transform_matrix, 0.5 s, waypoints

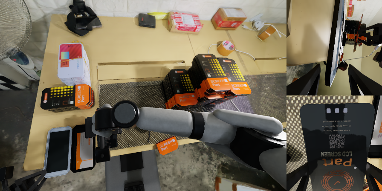R 320 113 77, 1 0 -100, -1 100 0, 77. L 184 353 8, 57 -80 -17, 11 -13 99, 42. Camera 264 40 583, 34 -17 -93, -12 -98 14
right matrix: -1.000 -0.012 0.008 0.320 -0.012 1.000 -0.005 0.113 -0.008 -0.005 -1.000 0.077; gripper: 0.077
left matrix: 0.815 0.106 0.570 0.184 0.580 -0.134 -0.804 0.353 -0.009 0.985 -0.171 0.008; gripper: 0.042

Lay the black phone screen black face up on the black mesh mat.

right matrix: -1.000 0.003 0.012 0.313 0.003 1.000 -0.001 0.090 -0.012 -0.001 -1.000 0.029; gripper: 0.072
left matrix: 0.815 0.106 0.570 0.184 0.580 -0.133 -0.804 0.353 -0.010 0.985 -0.170 0.008
